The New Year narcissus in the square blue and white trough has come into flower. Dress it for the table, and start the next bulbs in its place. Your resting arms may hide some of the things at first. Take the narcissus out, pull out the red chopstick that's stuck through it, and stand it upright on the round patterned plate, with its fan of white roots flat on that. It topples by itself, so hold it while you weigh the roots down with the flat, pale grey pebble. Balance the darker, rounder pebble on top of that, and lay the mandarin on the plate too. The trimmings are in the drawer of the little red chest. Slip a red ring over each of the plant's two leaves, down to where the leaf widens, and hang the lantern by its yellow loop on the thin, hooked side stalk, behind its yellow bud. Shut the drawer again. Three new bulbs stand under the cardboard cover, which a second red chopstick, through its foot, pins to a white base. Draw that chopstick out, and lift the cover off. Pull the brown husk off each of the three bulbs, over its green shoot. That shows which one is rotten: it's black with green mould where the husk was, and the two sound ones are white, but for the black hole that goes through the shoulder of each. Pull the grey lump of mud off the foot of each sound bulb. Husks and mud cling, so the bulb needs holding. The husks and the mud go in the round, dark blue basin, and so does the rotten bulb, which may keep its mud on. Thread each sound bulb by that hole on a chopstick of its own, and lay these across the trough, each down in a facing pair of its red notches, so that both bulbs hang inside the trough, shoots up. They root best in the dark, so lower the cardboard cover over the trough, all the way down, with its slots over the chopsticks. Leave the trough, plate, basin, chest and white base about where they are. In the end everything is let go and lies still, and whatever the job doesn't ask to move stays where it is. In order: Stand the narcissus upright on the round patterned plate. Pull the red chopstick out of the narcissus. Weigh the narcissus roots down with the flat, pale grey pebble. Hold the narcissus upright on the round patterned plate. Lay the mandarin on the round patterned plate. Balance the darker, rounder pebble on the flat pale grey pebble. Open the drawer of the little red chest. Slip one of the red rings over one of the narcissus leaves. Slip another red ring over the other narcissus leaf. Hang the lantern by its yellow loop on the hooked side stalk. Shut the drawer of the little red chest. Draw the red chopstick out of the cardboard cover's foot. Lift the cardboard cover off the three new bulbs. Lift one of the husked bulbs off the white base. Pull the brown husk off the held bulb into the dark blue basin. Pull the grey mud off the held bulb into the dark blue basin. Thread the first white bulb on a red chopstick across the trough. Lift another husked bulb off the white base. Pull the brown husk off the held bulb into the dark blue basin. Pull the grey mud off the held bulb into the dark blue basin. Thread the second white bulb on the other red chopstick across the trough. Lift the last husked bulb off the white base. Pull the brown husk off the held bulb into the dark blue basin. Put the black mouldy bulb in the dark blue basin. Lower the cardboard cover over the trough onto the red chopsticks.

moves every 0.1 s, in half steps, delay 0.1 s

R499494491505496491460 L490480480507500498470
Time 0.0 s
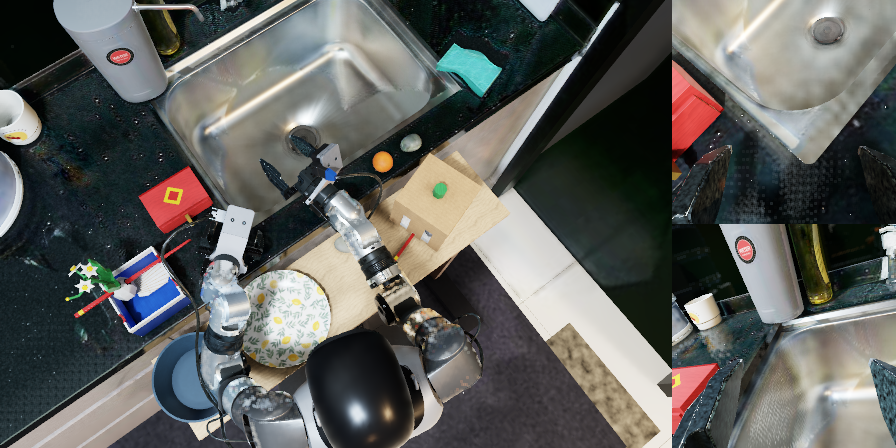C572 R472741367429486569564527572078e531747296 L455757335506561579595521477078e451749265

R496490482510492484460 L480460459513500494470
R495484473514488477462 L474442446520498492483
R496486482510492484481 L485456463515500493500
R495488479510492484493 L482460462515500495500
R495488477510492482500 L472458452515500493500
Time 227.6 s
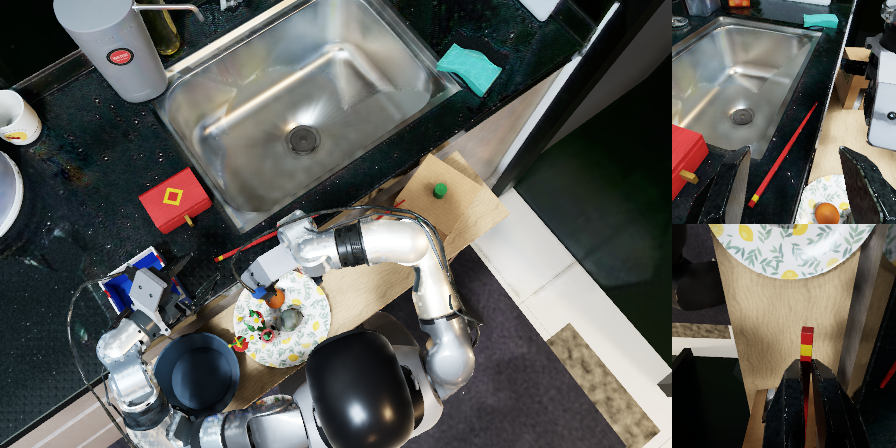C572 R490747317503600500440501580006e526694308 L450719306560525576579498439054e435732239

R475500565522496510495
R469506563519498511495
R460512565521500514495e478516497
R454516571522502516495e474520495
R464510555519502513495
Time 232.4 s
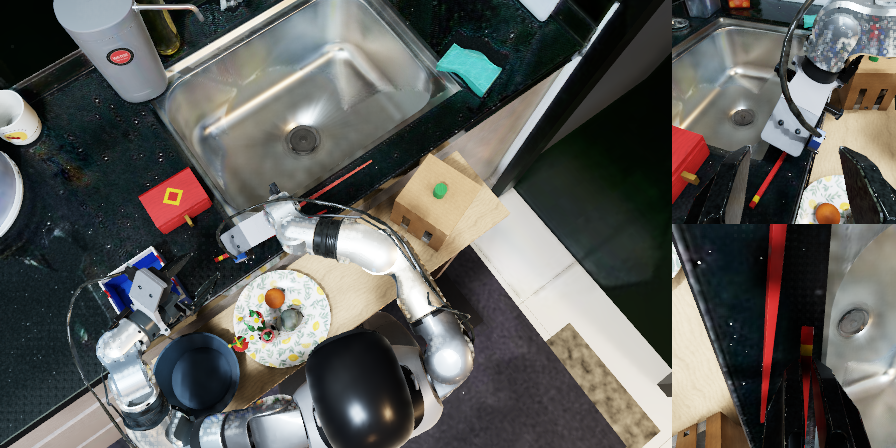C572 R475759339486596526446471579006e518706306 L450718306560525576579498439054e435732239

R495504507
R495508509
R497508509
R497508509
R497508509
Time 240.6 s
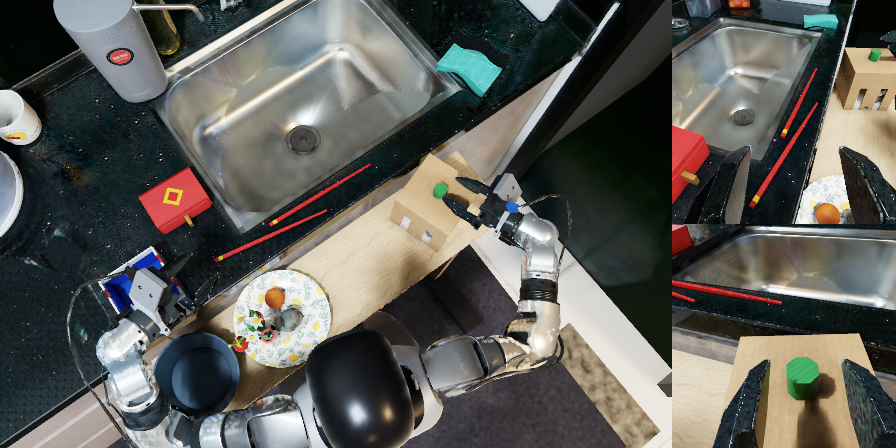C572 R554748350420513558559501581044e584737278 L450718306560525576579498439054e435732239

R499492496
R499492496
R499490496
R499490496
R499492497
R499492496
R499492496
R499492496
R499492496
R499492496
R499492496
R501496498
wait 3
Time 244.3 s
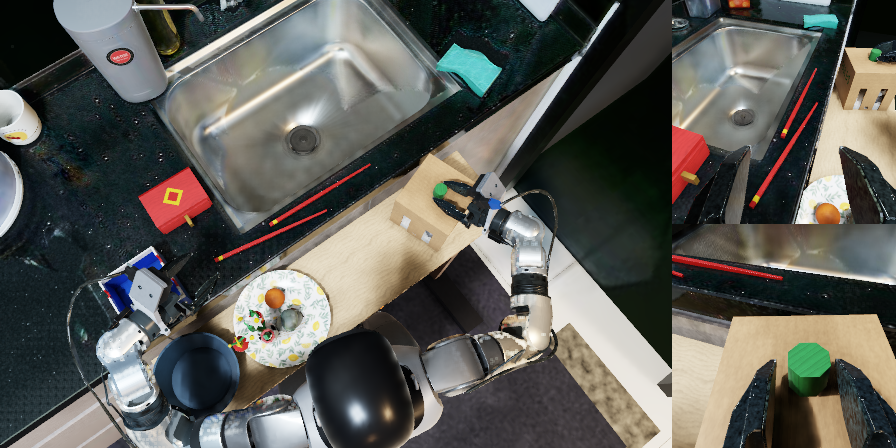C572 R550756351420522556557501582036e582738280 L450718306560525576579498439054e435732239

hold
hold
R500500500499500502464
R500500500499500502464
R500500500500500500477
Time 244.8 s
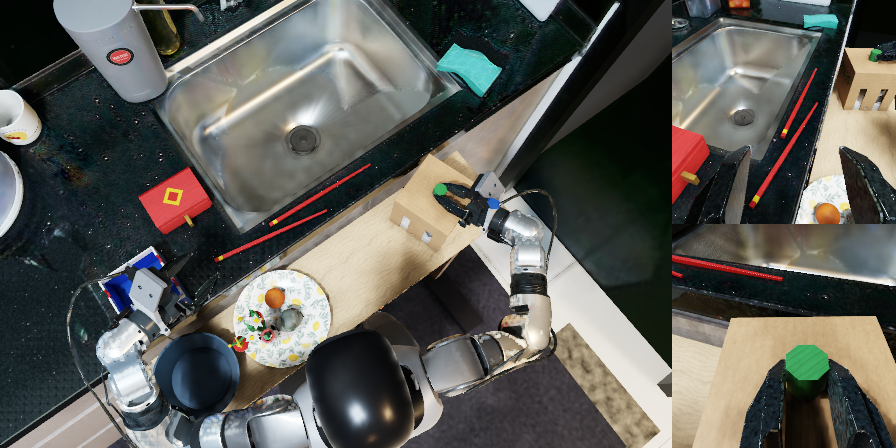C572 R550756352420522556557501582024e582738281 L450718306560525576579498439054e435732239

R500500500500500500477
R500500500500500500477
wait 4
R500486500
R501474498
R501454498
R503442497
R504422495
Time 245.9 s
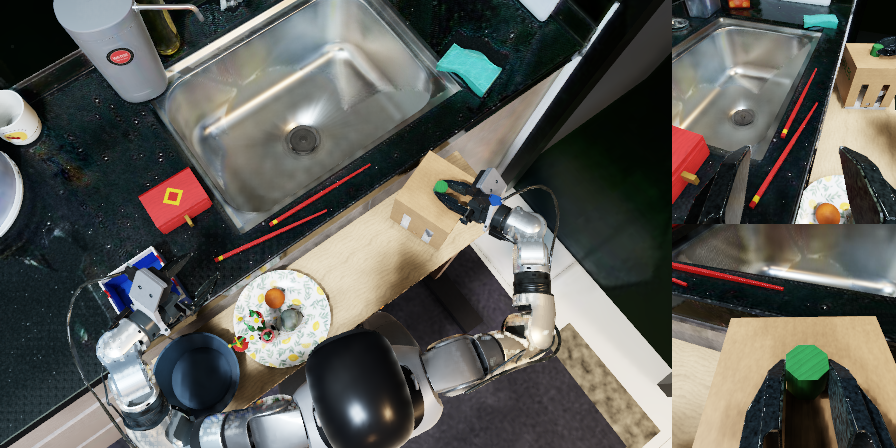C572 R550750352420522555557500582024e584735281 L450718306560525576579498439054e435732239

R502408494
R502398494
R502398494
R503400499
R499400504499504504490
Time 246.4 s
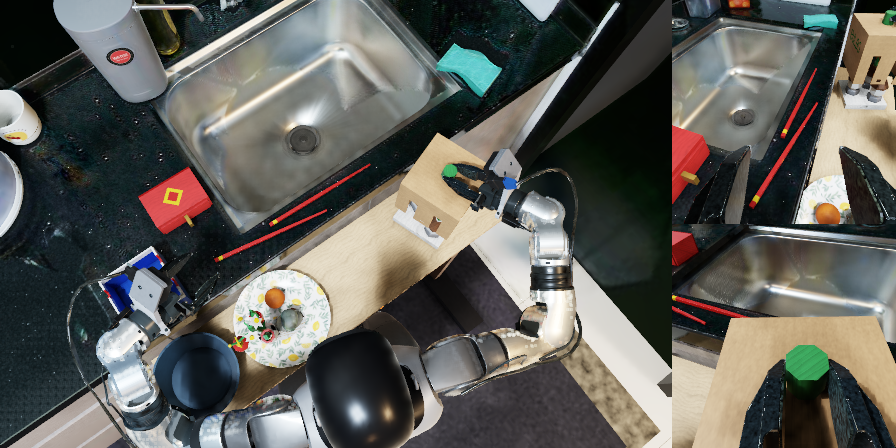C572 R550727352420523555557500582024e586725284 L450718306560525576579498439054e435732239

R489428532499510504490
R484460558499518504490
R485492560495518502490
R486506563494518500490
R486510571494520498490
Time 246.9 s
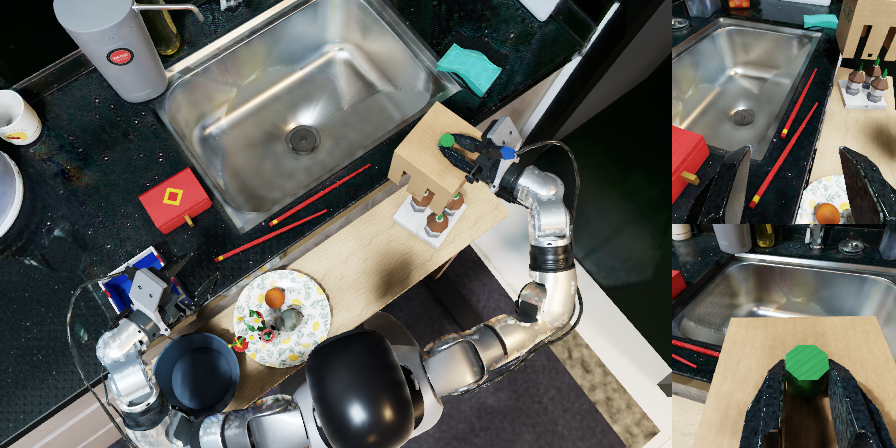C572 R546718362424521562563500577024e584719291 L450718306560525576579498439054e435732239

R488510566496520499490
R489514568495520496490
R486514569497520497490
R487510567497520497490
R493518557497518497490
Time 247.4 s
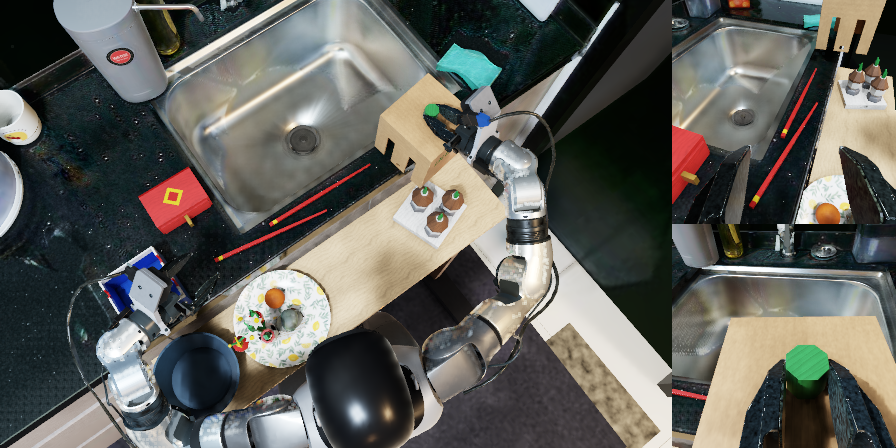C572 R540719377433522571573502569024e576719301 L450718306560525576579498439054e435732239

R497518545499514497490
R496516537501510498490
R496510530501508498490
R497502520503506499490
R499502510
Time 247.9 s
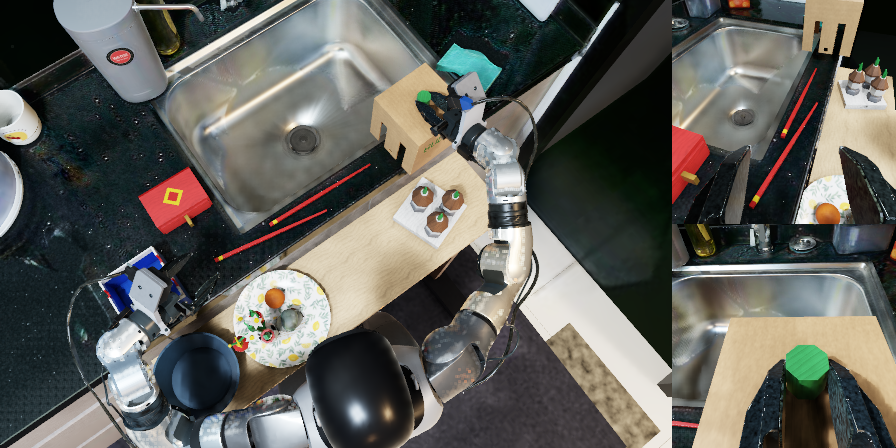C572 R539724384439524575578502563024e570719306 L450718306560525576579498439054e435732239

R499504504
R497510501
R497512501
R497512501
R498508499
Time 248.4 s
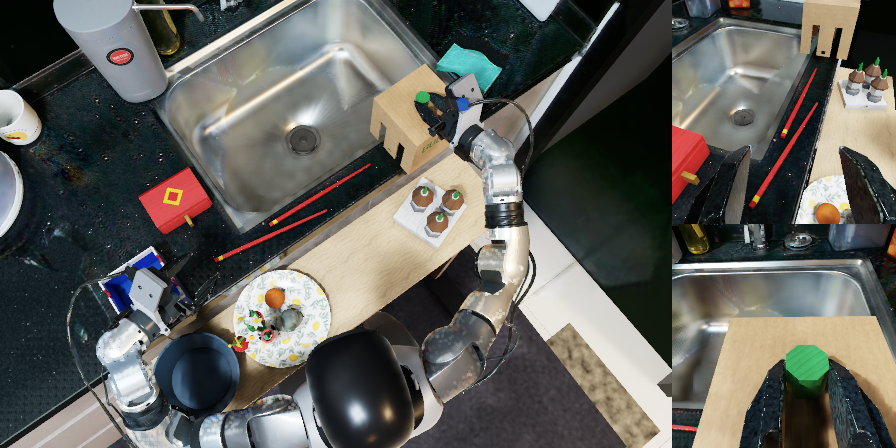C572 R539726385439523576578502562024e570720306 L450718306560525576579498439054e435732239

R500506500
hold
R498494499
R498496499
R498496499
R498496499
R498496499
R498496499
R498496499
R500496500
R498496499
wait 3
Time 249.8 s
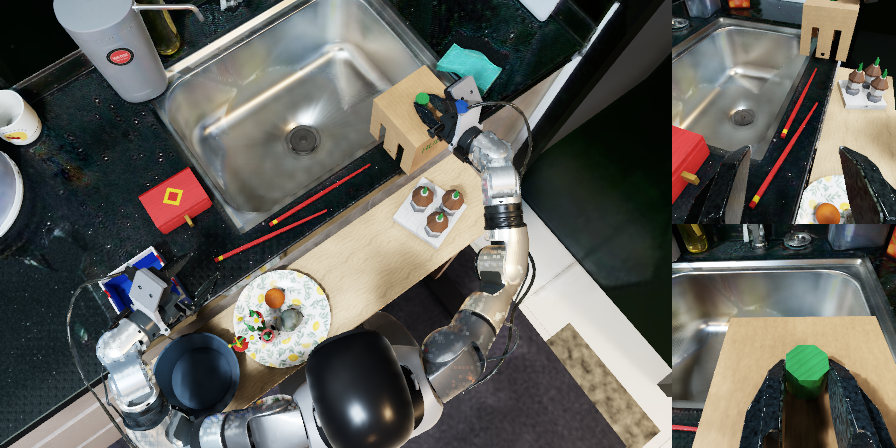C572 R539727385439523576578501562024e570721305 L450718306560525576579498439054e435732239

hold
R500504500
R500512500
R500510500
R500508500
R500506500
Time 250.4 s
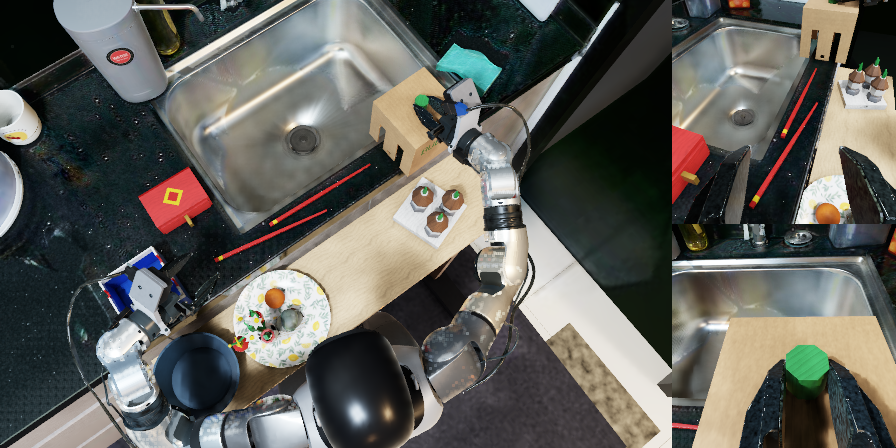C572 R539729385439523576578501562024e570722305 L450718306560525576579498439054e435732239

R500508500
R500508500
R499510502
R499510502
R502508501
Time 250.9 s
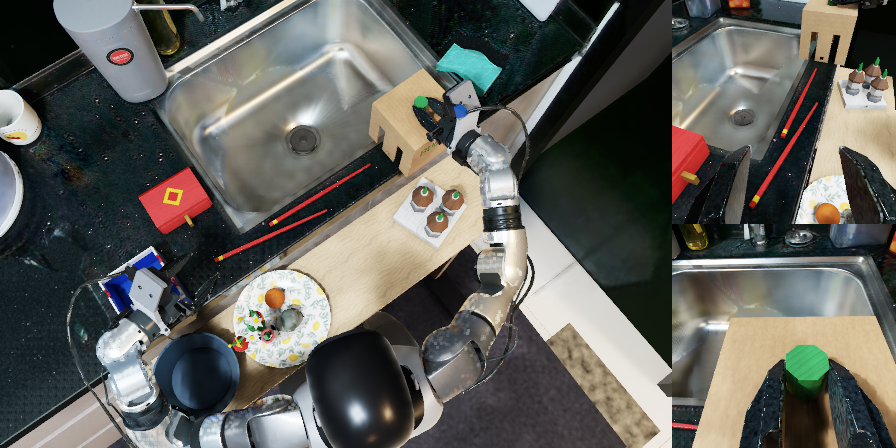C572 R538730385439522576578501563024e570723305 L450718306560525576579498439054e435732239

R504508501
R504508499
R504508499
R504508499
R502508501
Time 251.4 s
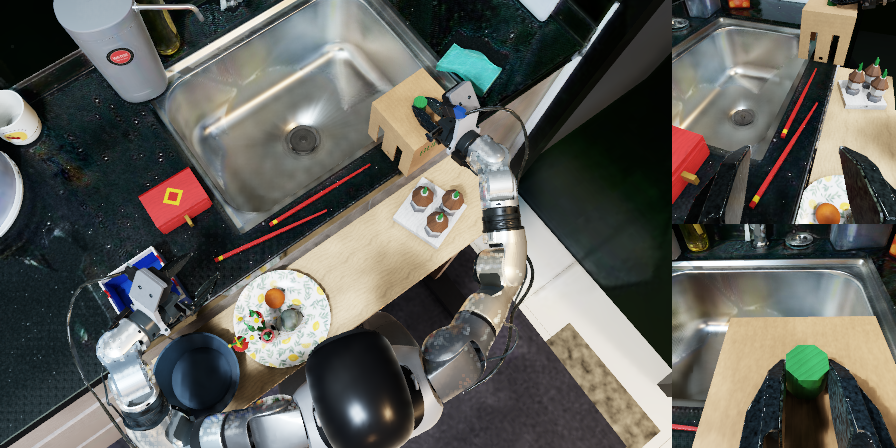C572 R539730385439521576578500563024e570723305 L450718306560525576579498439054e435732239

R502508501
R504508499
R504508501
R502508501
R504508501
R502508501
R503508499
R503508499
R503508499
R502508501
R502508501
R504508501
R504508501
R500500500500500500490
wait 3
R500502500500500500514
R500502500500500500513
R500500500500500500511
hold
hold
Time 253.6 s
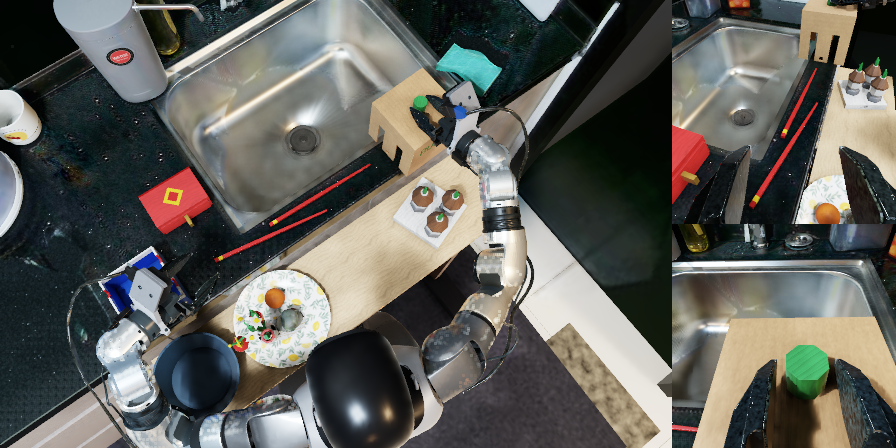C572 R539730385439521576578500563036e571723304 L450718306560525576579498439054e435732239

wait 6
R515476482
R530450462
R536452440506504502500
R531470430509510505500
R521474427514510507500
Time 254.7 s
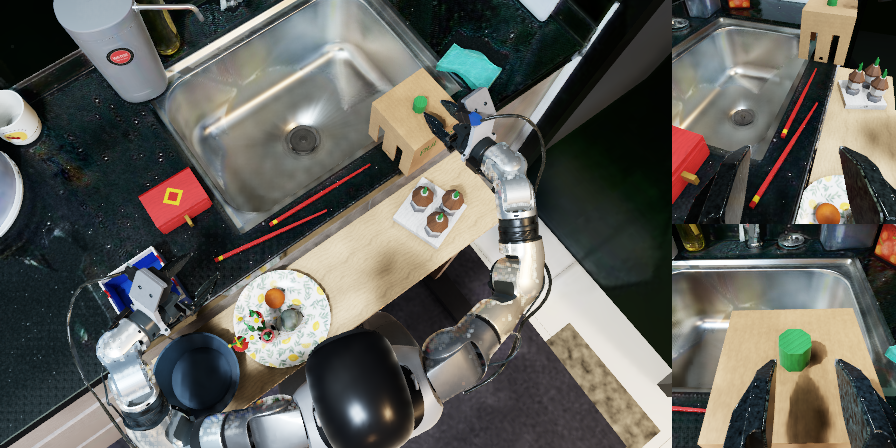C572 R546728376442523578581500559036e578724297 L450718306560525576579498439054e435732239

R518482430517514506500
R522494431520518505500
R522502431520522503500
R515490457518514502500
R508500465518516498500
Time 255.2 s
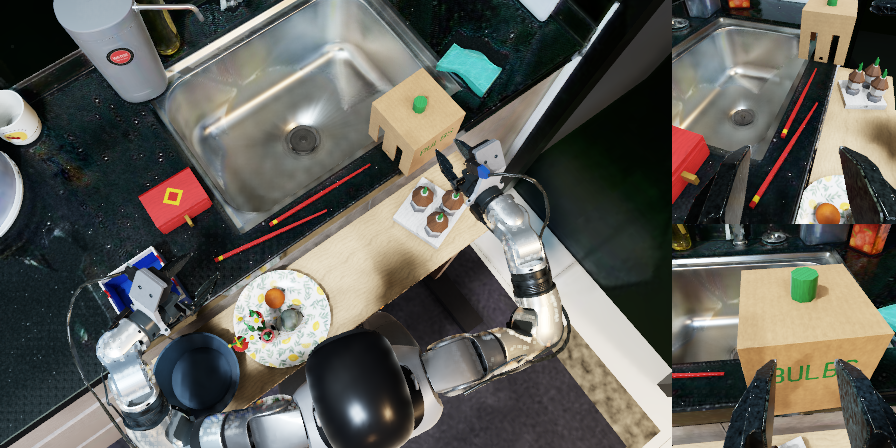C572 R550730362452514587587496549036e585734280 L450718306560525576579498439054e435732239

R511532463511522493500
R512558453508528490500
R507534468507518492500
R503536467506518496518
R504546459503520497518
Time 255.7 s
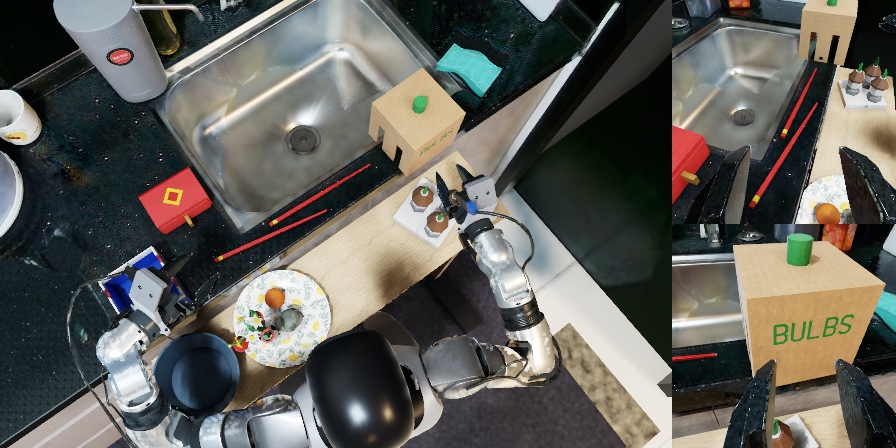C572 R551737354466510594593492535044e583741268 L450718306560525576579498439054e435732239

R502560446503524497510
R499538461504516495500
R497536459505516498500
R501546449503518497500
R501556437503522499500
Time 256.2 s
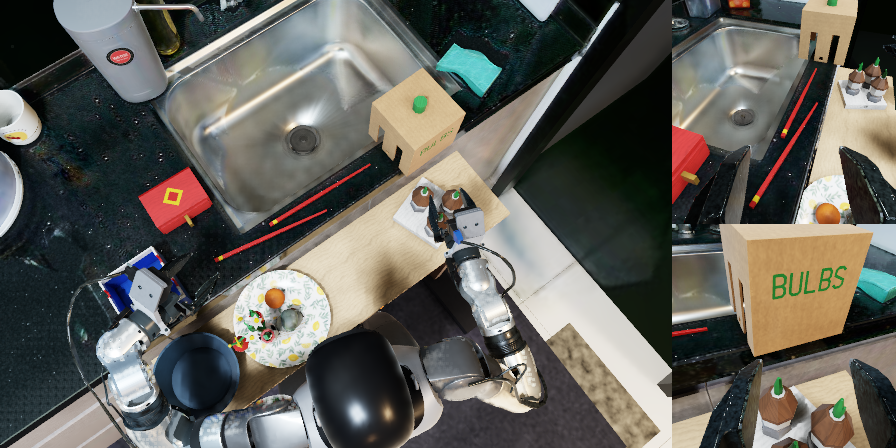C572 R553749344482509598598492519054e577746256 L450718306560525576579498439054e435732239

R494536456503514497500
R491538459504512499500
R494554456504514501500
R499568449502516501500
R494552462501510498500
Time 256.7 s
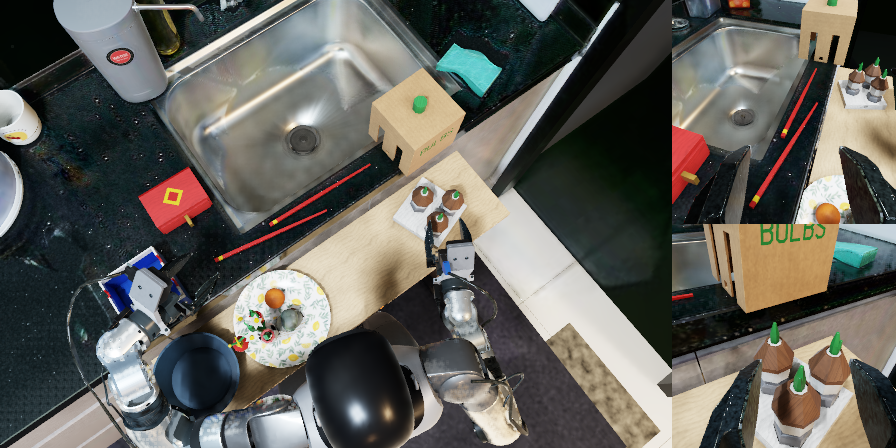C572 R553759335496506600600492504054e569749245 L450718306560525576579498439054e435732239

R491546471499506502500
R492546476497504508500
R493550476495504509500
R495544479495502507500
R494538481496502505500
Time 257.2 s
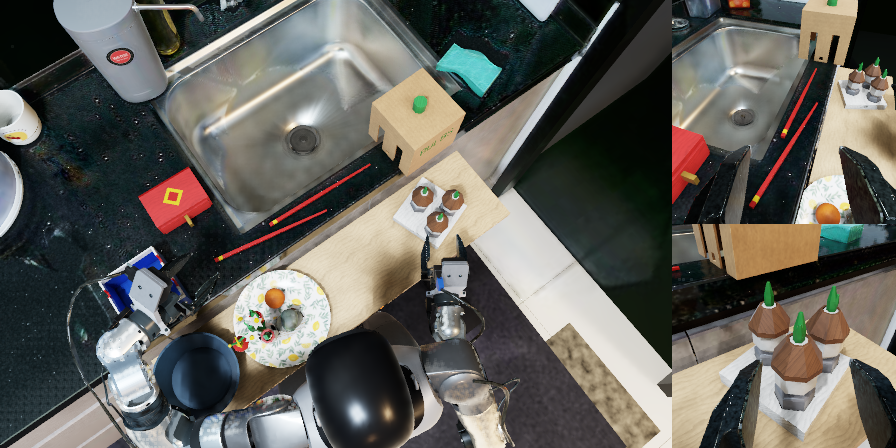C572 R554767332502505600600496499054e564750241 L450718306560525576579498439054e435732239

R493532483
R491526484496500505500
R490524486496498505500
R488524485496500505500
R490526486496500505500
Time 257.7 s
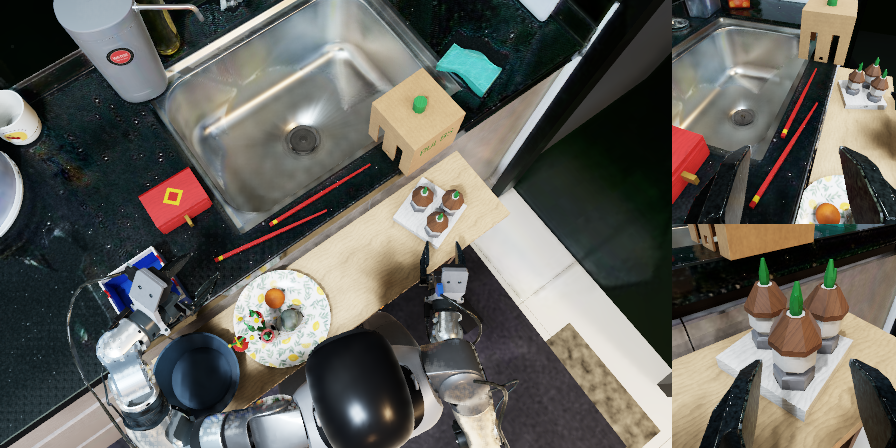C572 R554771330503505600600498497054e562750241 L450718306560525576579498439054e435732239

R489520490
R488512492
R487508493
R487506493
R487506493
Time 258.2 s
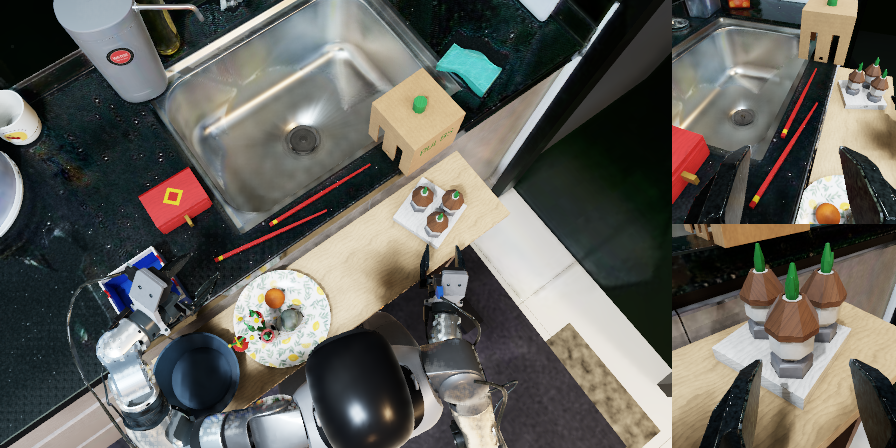C572 R554773329504506600600499496054e561751241 L450718306560525576579498439054e435732239

R487506493
R487506493
R487506493
R489504494
R493504495
R497502497
hold
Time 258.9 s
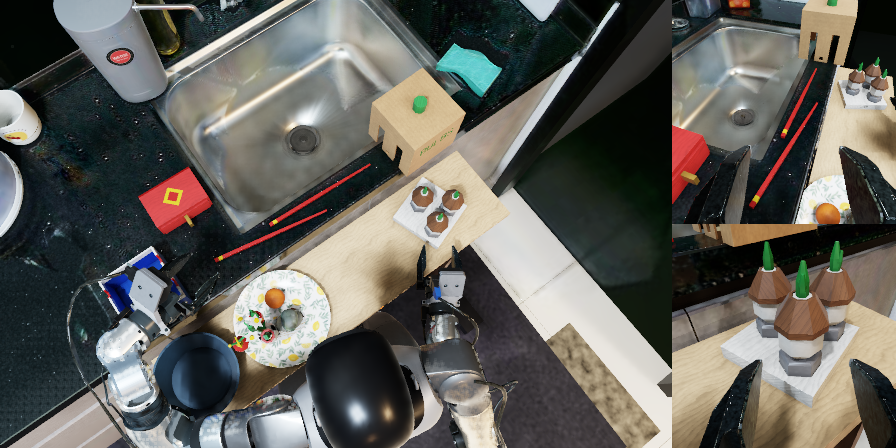C572 R553773329503506600600500497054e561751241 L450718306560525576579498439054e435732239

R501502498
R501502496
R501502496
hold
hold
R501502498
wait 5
R500514519498506499495
R498524537500512500495
R500526536498512499500
R503522533498508499500
R505512534
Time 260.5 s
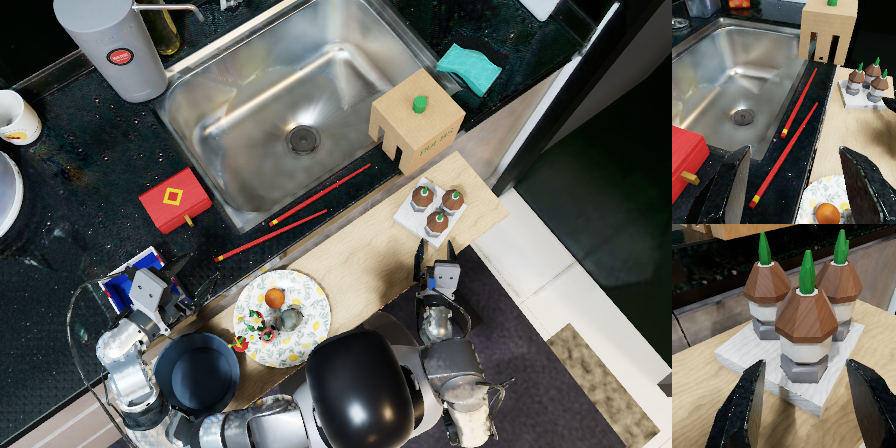C572 R552777334508507599600500492050e559754246 L450718306560525576579498439054e435732239

R503508535
R503506529
R502504524
R502502520
R502502520
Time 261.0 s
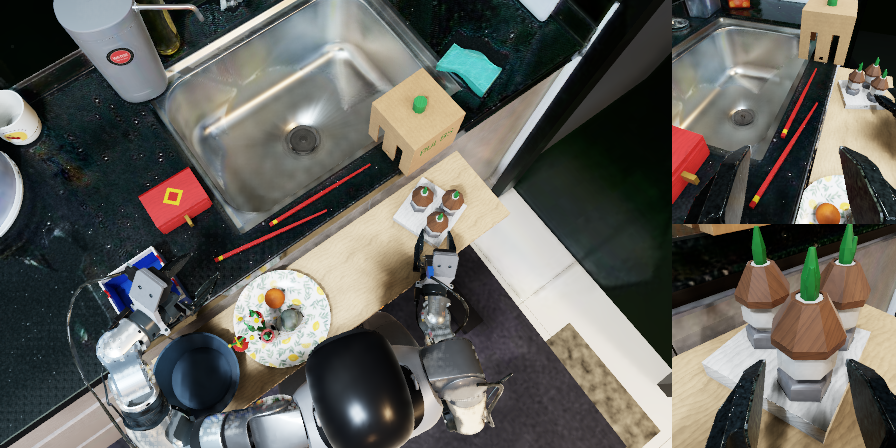C572 R553778339509508599600499491050e558756250 L450718306560525576579498439054e435732239

R502500520
R501498522
R502498520
R501498515
R500498511
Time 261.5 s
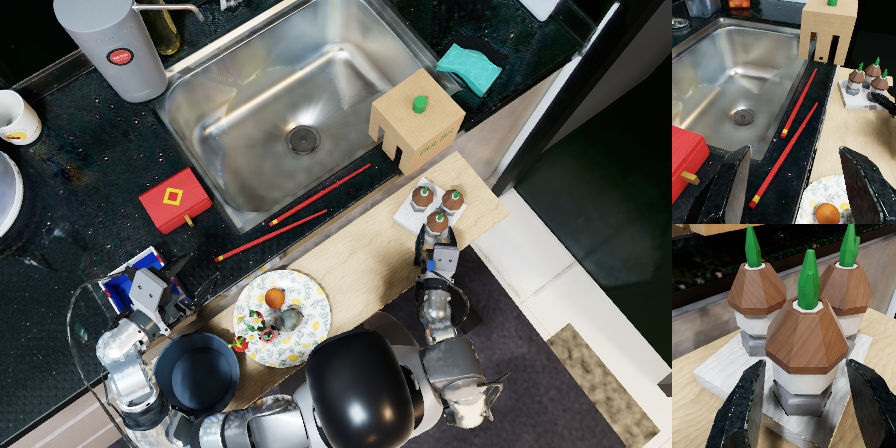C572 R554779342509508599600499491050e558757253 L450718306560525576579498439054e435732239

R497496508
R497496509
R497496509
R497496508
R497496508
R497494508
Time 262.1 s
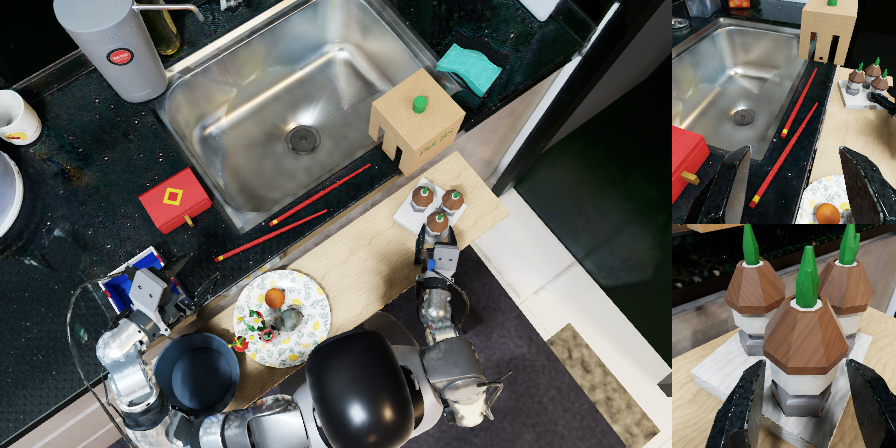C572 R554779342509508599600499491050e558757253 L450718306560525576579498439054e435732239

R497494508
R497494508
R497494508
R497494508
R498496506
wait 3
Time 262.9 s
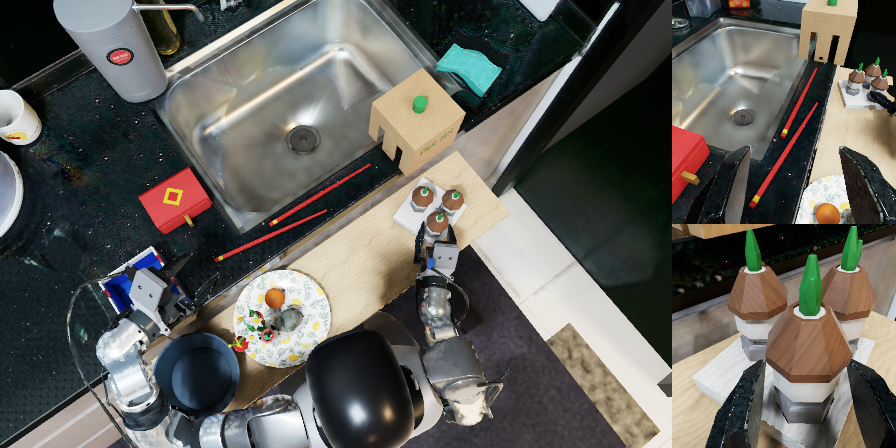C572 R553779343509507599600500491050e558757254 L450718306560525576579498439054e435732239

hold
R500500500500502500460
R500500500500502500460
R500500500501502498463
R498500499500500500463
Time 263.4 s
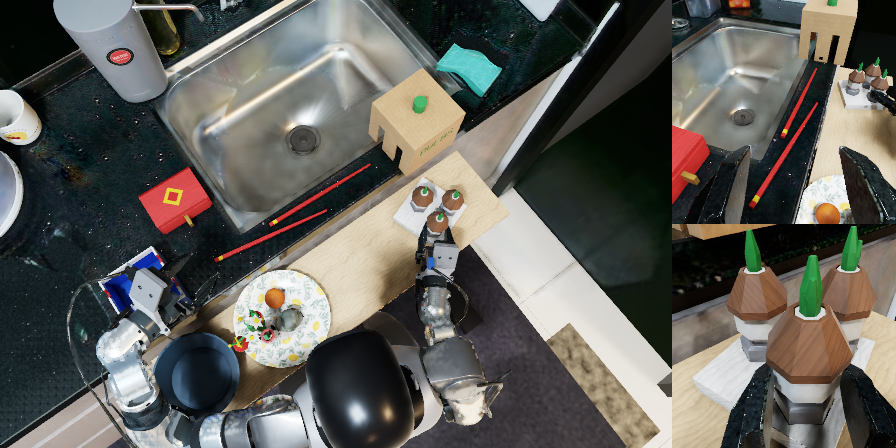C572 R553779343509507599600500491038e558757254 L450718306560525576579498439054e435732239

R498500499500500500463
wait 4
R498488499
R496474499
R477464494500482500490
R460460488502468501490
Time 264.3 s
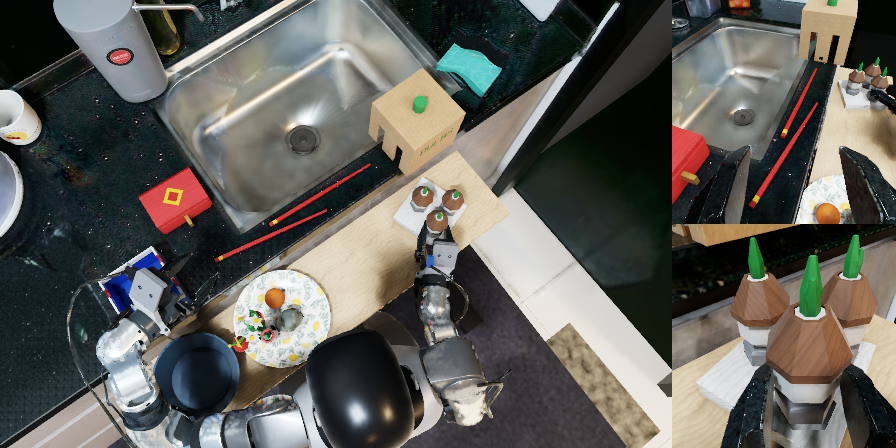C572 R551775343504507600600499496038e560756253 L450718306560525576579498439054e435732239

R445464483502458501490
R437466480501456503490
R433466479501456503490
R431464478501456503490
R428464475499456502490
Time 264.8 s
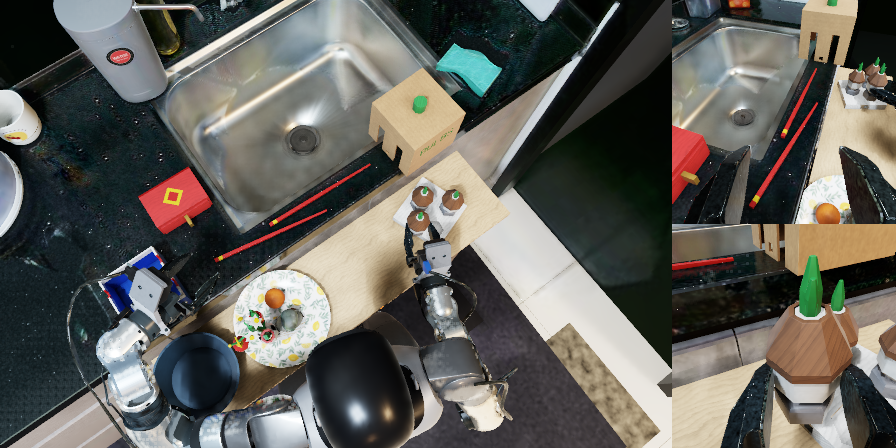C572 R538768339474506596597498526038e566753252 L450718306560525576579498439054e435732239

R426464474499456502490
R452476481499472502490
R454478480499474502490
R441468480499468502490
R449470482499472502490
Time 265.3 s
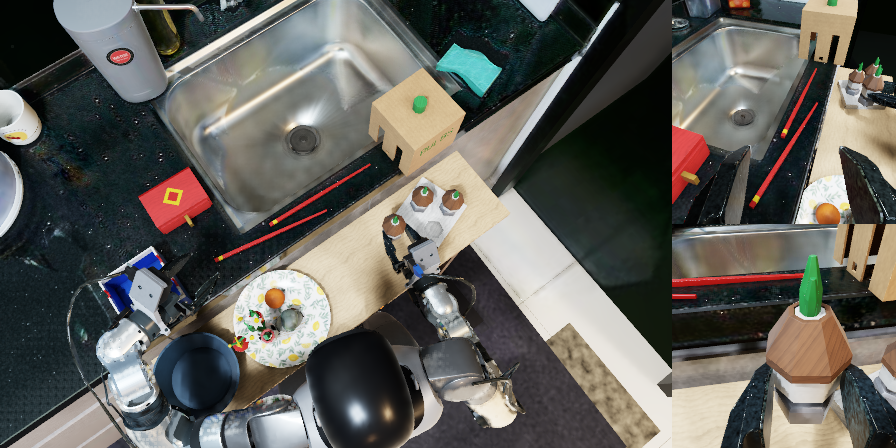C572 R525763335450508586587498550038e571752254 L450718306560525576579498439054e435732239

R445468483501470503490
R437466480501468503490
R445468483501472503490
R443468480501472503490
R438468478499468502490
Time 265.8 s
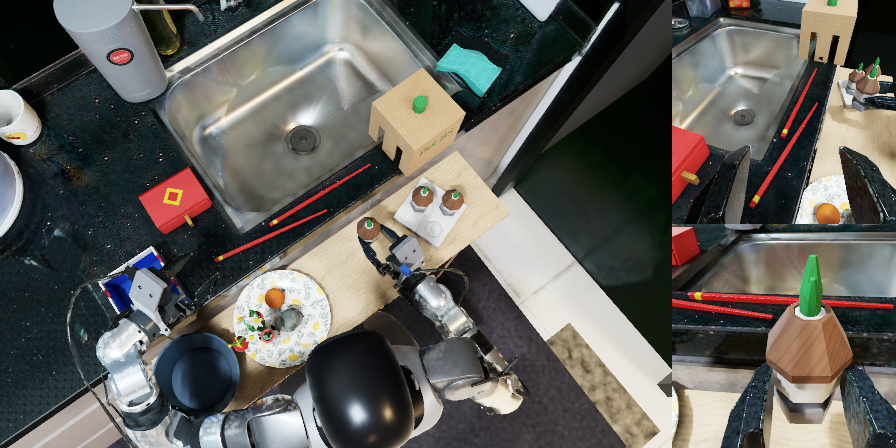C572 R513757331433508574574499567038e572751261 L450718306560525576579498439054e435732239

R443470480501470503490
R441470480499470502490
R435470479499468502490
R439470481499472502490
R437474480499472502490
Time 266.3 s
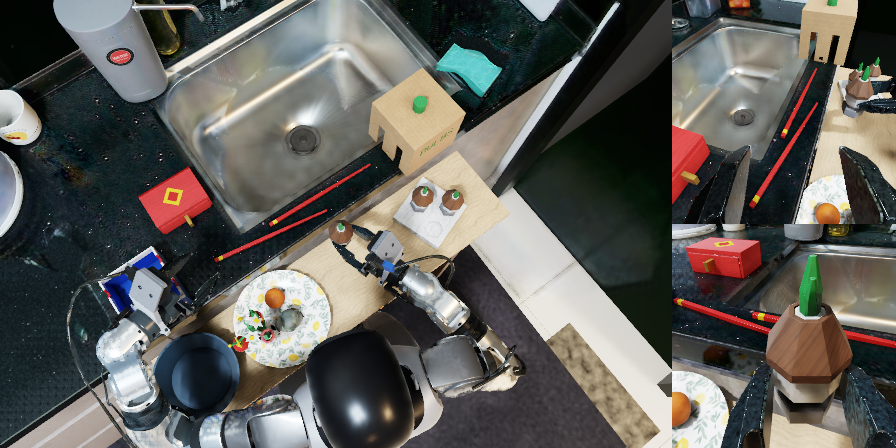C572 R499751327417507556556499583038e571752271 L450718306560525576579498439054e435732239

R433472481499470502490
R434472481499470502490
R436478484497472501490
R431478484497470501490
R433478485497472501490
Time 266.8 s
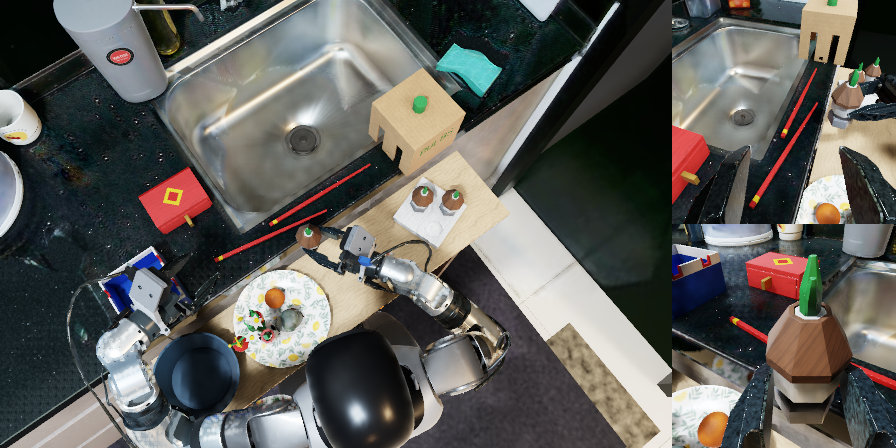C572 R484744323407506535535498594038e564752283 L450718306560525576579498439054e435732239

R433480487498472499490
R431480486498470499490
R436478488498472499490
R440482490497472501490
R446480492497474501490
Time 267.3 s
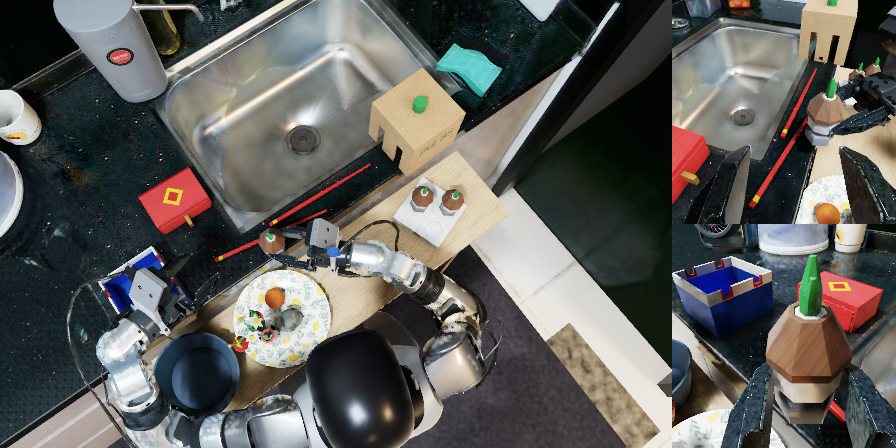C572 R469741319401507513513499599038e554750294 L450718306560525576579498439054e435732239

R450480493497476501490
R463478496499482504490
R471480498499484504490
R475478500501486504490
R475476500501486504490
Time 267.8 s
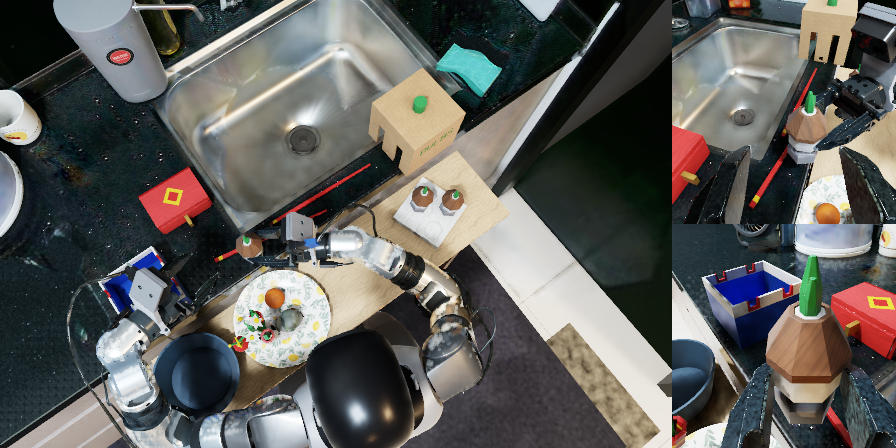C572 R461739317400509498498500600038e547746300 L450718306560525576579498439054e435732239

R479478499500488506490
R483478500500490506490
R483478500502492507490
R482476502502492505490
R482476502502492505490
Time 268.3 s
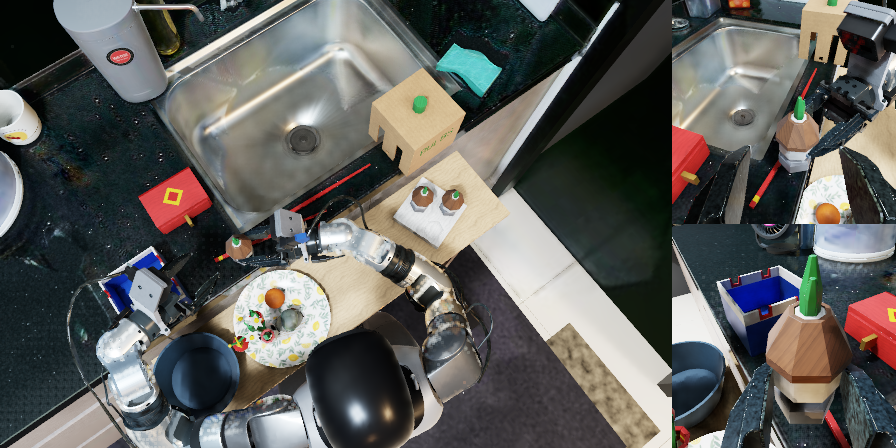C572 R457738316401508489489501599038e543744302 L450718306560525576579498439054e435732239

R489478502502494505490
R494480504502498505490
R496480505502500505490
R496478505502500505490
R498478506502500505490
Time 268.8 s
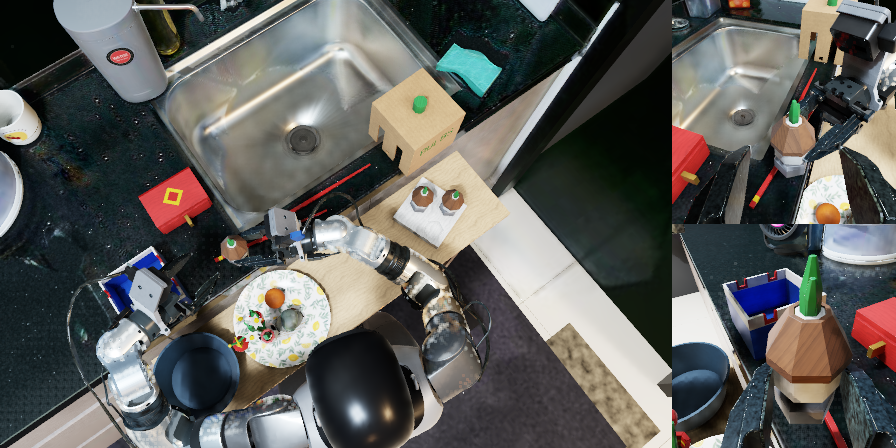C572 R455738315401508487487501599038e541743303 L450718306560525576579498439054e435732239

R498478506502500505490
R498480506502500507490
R498480506502500505490
R498478506502502505490
R498480506502502505490
R498480506502500505490
R499478504502500507490
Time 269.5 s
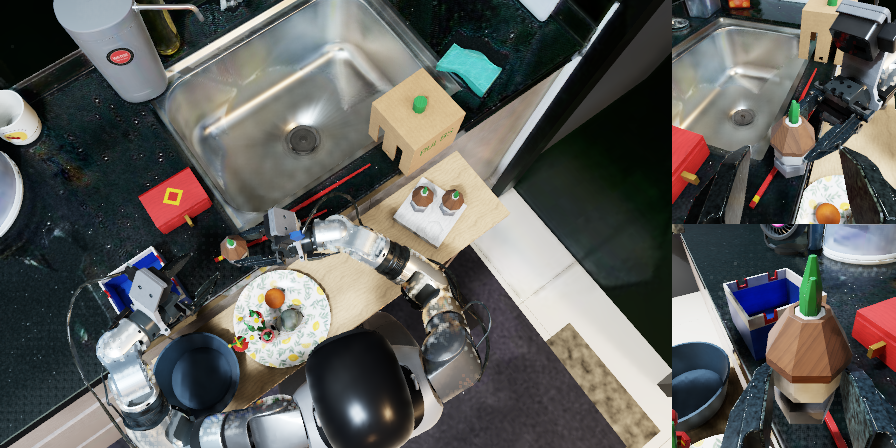C572 R455738315401508487487501599038e541743303 L450718306560525576579498439054e435732239

R498478506502500507490
R498478506502500507490
R498480506502502505490
R498480506502502505490
R499478504502500505490
R499478504502500505490
R499480504502500505490
R499478504502500507490
R497478503502500507490
R499478504502500505490
R498478506502500505490
R498480506502500505490
R497478503502500507490
R498478506502500507490
R498478506502502505490
R498480506502502505490
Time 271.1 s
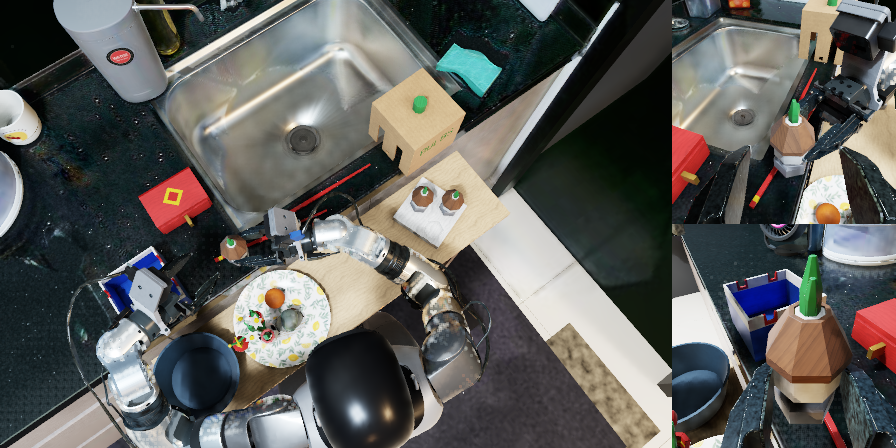C572 R455738315401508486486501599038e541743303 L450718306560525576579498439054e435732240

R499480504502500505490
R499478504502500507490
R499480504502500505490
R498480506502500505490
R499480504502500505490 L511520512
R498480506502500507490 L519538524
R498478506502500507490 L529550533
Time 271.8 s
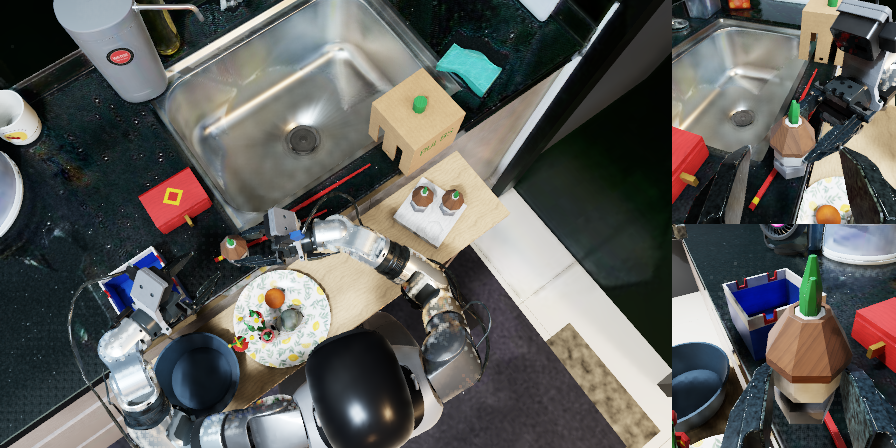C572 R455738315401508487487501599038e541743303 L452721307561524576579497438054e435734240

R498478506502502505490 L527546533499502502500
R498480506 L519536526
R499480504502500505490 L517524523
R499478504502500507490 L517516523
R499478504502500507490 L517512523
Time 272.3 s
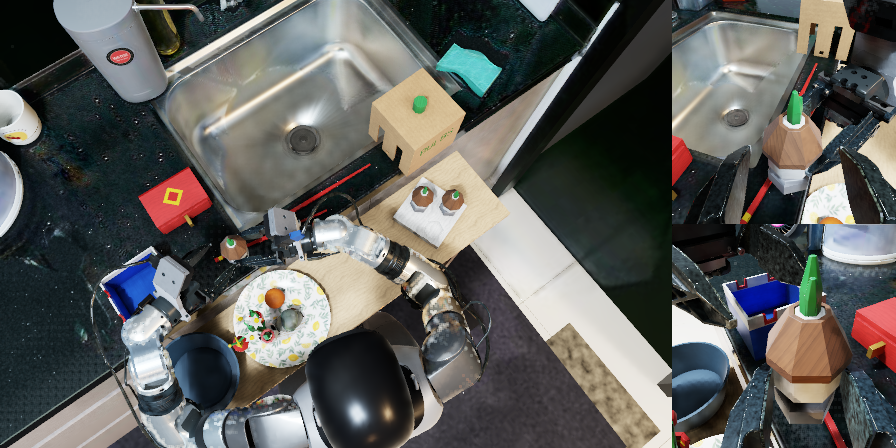C572 R455738315401508487487501599038e541743303 L456728313561524575578497438054e437739243

R498478506502500507490 L514512520
R499480504502500505490 L514510515
R498480506502500505490 L509508512
R498480506502500505490 L509506512
R498480506502502505490 L511504512
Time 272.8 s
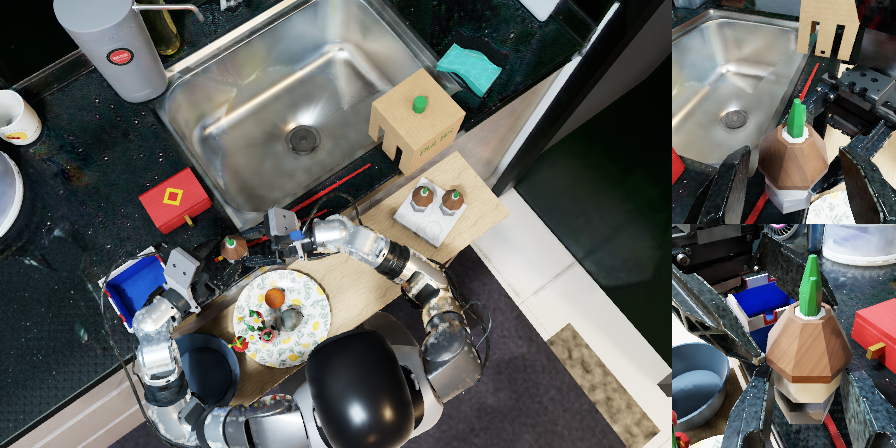C572 R455738315401508487487501599038e541743303 L458730316561525575578497438054e438741246

R498480506502502505490 L510504514
R499480504502500505490 L509504510
R499480504502500505490 L506504506
R499480504502500505490 L503502503
R499480504502500505490
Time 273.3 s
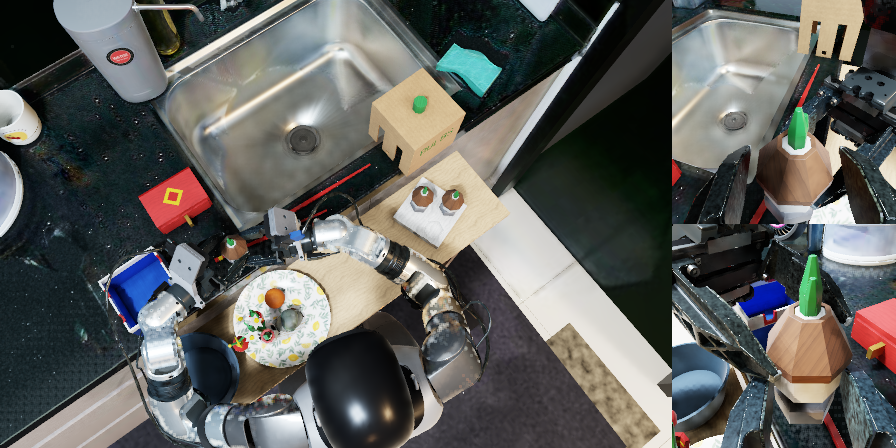C572 R455738315401508487487501599038e541743303 L460731318561525575578497438054e438741247

R499480504502500505490
R499480504502500505490
R499480504502500505490
R499480504502500505490
R499482504
R499484504
R499488502
